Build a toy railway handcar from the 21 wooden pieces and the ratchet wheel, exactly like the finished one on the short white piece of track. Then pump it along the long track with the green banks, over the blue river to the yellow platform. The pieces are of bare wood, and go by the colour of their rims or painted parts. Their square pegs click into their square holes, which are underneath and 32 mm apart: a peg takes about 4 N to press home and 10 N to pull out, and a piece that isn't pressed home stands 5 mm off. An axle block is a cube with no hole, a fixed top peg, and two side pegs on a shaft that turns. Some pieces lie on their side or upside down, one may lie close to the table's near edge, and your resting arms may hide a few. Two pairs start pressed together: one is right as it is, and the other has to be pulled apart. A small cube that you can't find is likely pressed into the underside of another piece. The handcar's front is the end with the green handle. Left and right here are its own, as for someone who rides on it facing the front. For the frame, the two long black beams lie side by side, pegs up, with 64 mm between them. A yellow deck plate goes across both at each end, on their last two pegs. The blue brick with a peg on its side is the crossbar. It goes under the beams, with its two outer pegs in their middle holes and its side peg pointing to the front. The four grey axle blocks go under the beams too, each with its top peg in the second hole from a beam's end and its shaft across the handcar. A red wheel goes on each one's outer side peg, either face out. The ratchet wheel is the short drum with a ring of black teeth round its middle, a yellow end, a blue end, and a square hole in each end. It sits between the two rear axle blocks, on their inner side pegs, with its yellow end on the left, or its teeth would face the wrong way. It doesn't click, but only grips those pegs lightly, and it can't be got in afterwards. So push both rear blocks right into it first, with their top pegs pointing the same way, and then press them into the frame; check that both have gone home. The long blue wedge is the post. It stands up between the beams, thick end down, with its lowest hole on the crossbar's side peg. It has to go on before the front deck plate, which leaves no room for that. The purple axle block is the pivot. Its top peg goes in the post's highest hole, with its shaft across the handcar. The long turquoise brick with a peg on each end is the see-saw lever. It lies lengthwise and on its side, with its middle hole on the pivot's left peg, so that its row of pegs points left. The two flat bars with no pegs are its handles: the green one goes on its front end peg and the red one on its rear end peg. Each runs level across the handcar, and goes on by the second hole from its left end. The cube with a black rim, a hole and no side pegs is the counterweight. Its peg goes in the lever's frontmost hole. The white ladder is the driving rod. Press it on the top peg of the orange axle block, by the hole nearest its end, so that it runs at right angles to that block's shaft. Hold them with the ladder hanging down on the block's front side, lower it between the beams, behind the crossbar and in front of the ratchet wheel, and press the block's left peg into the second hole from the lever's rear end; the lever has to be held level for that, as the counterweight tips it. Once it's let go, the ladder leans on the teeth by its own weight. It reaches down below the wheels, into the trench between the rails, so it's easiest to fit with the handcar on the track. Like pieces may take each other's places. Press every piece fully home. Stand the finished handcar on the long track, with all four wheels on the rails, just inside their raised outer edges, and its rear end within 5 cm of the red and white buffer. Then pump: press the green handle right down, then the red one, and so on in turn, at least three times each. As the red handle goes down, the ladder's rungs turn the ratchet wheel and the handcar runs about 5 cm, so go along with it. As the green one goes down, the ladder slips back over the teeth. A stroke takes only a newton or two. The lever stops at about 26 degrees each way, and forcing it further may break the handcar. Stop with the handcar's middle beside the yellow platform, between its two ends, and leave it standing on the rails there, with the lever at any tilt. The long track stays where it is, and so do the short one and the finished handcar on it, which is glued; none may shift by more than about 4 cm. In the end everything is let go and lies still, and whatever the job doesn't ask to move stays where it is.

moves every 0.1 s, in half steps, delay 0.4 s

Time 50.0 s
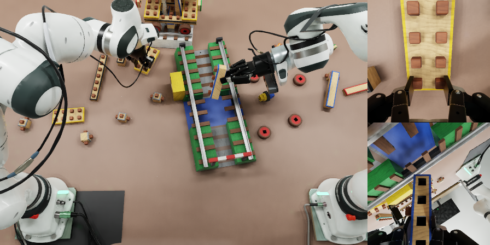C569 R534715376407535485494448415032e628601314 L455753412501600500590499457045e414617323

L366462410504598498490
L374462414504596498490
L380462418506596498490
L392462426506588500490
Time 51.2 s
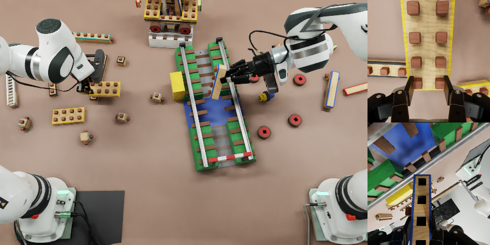C569 R534715376407535485494448415032e628601314 L408745382501600498495498400045e385596303

L502498520
L502498520
L502498520
L502498518
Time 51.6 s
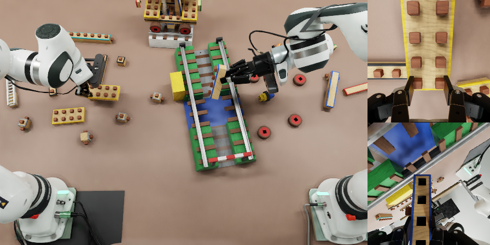C569 R534715376407535485494448415032e628601314 L407747381501600498491498400045e385596303

L500498516
L498500514
L498500510
L500500504
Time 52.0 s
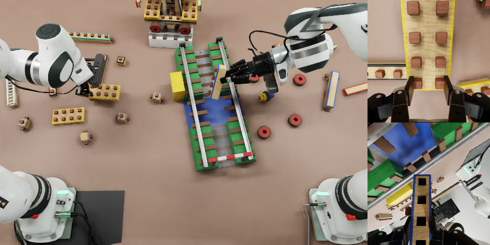C569 R534715376407535485494448415032e628601314 L407747381501600499490499400045e385596304

hold
hold
L500498496
L500498496
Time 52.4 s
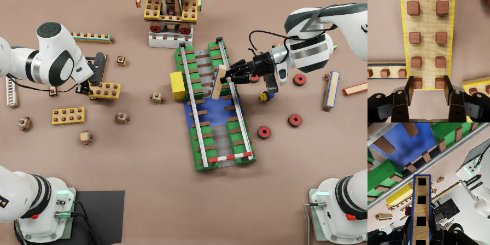C569 R534715376407535485494448415032e628601314 L407747383501600500489500401045e385596304

L500498496
L500498496
L500498496
hold
hold
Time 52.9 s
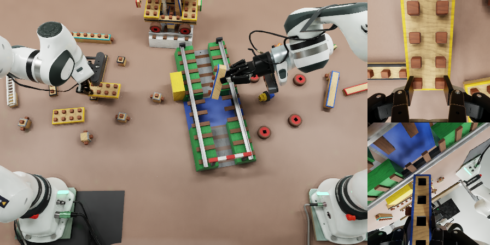C569 R534715376407535485494448415032e628601314 L407747384500600500489500401045e386596305

hold
hold
L500500498
L500502498498502498490
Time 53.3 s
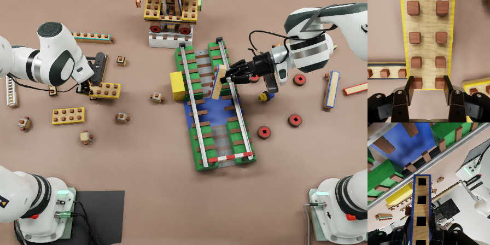C569 R534715376407535485494448415032e628601314 L407747383500600499490499401045e386596305

L500504498
L500506498
L500508500
L500508500
L500510500
L500512500
L500512500
L500514500
L500514500
L500516500
L500516502
L500516502
L502518504
L502518504
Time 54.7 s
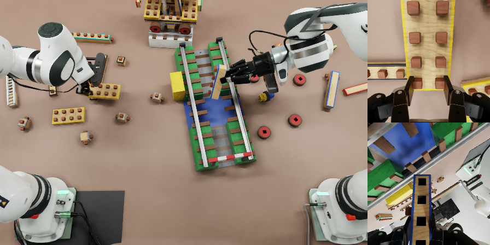C569 R534715376407535485494448415032e628601314 L407747383500600499490499401045e386597305

L502516506
L502514506
L502512508
L502512508
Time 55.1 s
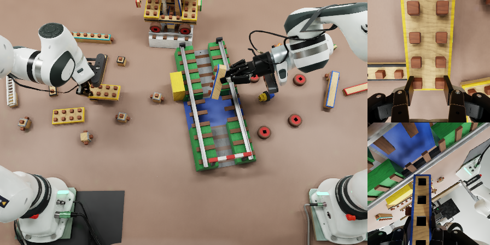C569 R534715376407535485494448415032e628601314 L407748382500600498490498401045e386597306

L502512508
L502510506
L500508504
L500506502
